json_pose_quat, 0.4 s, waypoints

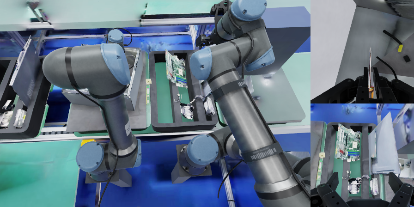R 377 -291 424, 45 -1 -89, -1 -100 0, 88. L 562 189 59, 8 21 -97, 11 -97 -21, 11. Camera -178 -24 986, 47 -3 -88, -6 -100 0
{"right": {"position": [0.377, -0.291, 0.424], "rotation": [0.003, 0.973, -0.006, 0.233], "gripper": 0.088}, "left": {"position": [0.562, 0.189, 0.059], "rotation": [0.106, -0.992, -0.048, -0.044], "gripper": 0.011}}

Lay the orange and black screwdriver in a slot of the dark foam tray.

{"left": {"position": [0.541, 0.145, 0.225], "rotation": [0.100, -0.993, -0.044, -0.053], "gripper": 0.000}}
